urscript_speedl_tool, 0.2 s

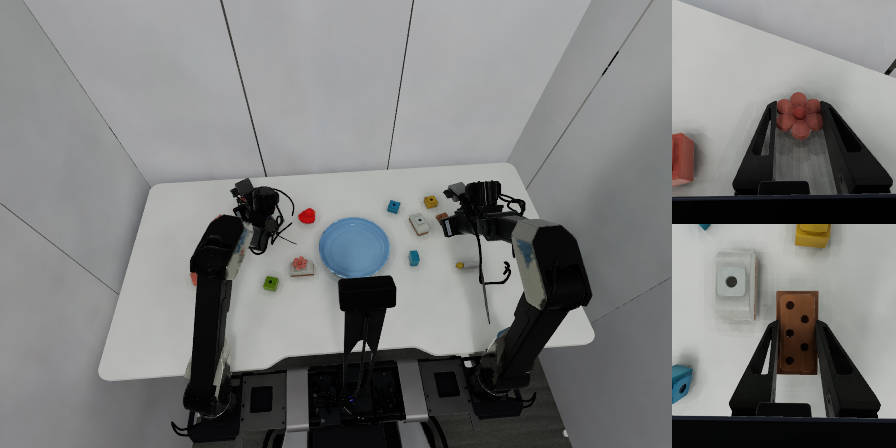R 299 821 564, -23 78 59, 94 1 35, 31. L -289 855 678, -51 34 79, 84 -1 55, 37. Camera 878, -1 83 56, 100 1 0

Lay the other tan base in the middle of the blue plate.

speedl(in_tool([0.069, -0.159, -0.047, 0.22, 0.01, -0.30]), a=5) # right
rq_move(209) # right
speedl(in_tool([0.000, 0.000, 0.000, 0.00, 0.00, 0.00]), a=5) # left
rq_move(196) # left
